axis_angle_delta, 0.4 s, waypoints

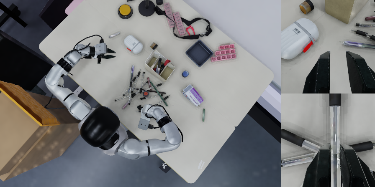R 173 -97 30, -11 -6 -99, -38 92 -1, 9. L 300 226 133, 55 -66 -51, -77 -64 1, 17. Camera 138 -98 1328, 8 8 -99, 63 -77 -1

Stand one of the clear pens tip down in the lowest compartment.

right position: -0.1 0.2 4.5; rotation: 0.27 0.91 -0.31 0.5; gripper: 0.0
left position: 0.0 0.0 0.0; rotation: -0.47 -0.14 0.87 0.1; gripper: 1.7
